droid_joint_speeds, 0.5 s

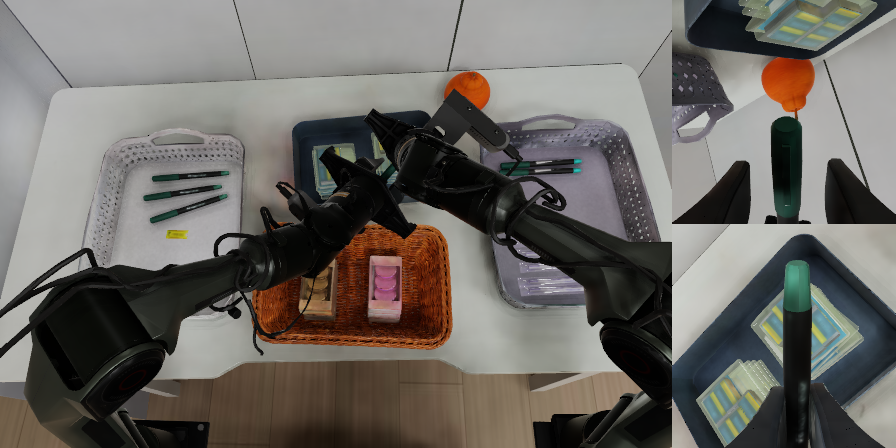R joints 43 103 -77 -38 46 106, 400 -84 207, 61 -3 -79, -55 -74 -40, 9. L joints -49 107 -64 -80 -17 -88, 374 -45 177, 70 -43 -57, 66 69 29, 32. Camera -2 1 864, 40 4 -92, -3 -100 -6

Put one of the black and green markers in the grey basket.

[-0.31, -0.01, 0.03, 0.31, 0.01, -0.27, 0.99, 0.12, -0.22, 0.29, 0.14, 0.12, 0.00, 0.67]
